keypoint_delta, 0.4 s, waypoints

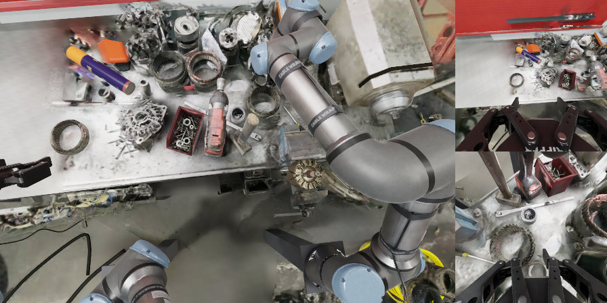R 157 826 441, -26 92 -29, -76 0 66, 49. L -389 507 82, -2 88 48, 100 -1 6, 88. Camera 922, 4 98 21, 100 -5 0

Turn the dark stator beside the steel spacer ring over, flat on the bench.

R484561481498500502504500497
